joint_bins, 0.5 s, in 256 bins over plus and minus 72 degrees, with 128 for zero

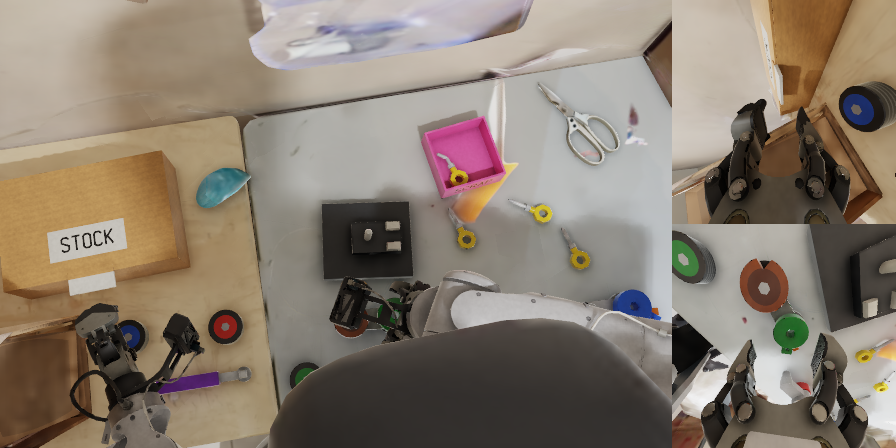R joints -53 -49 17 -114 -52 8 70, 260 -71 66, 12 23 -97, 88 -47 0, 79. L joints 76 -32 -15 -103 137 34 -74, 328 370 107, 89 34 -29, -31 -1 -95, 36. Camera 183 36 1088, 23 -4 -97, -16 -99 0

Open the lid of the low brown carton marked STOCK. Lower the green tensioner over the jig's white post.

129 129 128 129 129 125 127 170 130 117 119 130 130 116 114 77
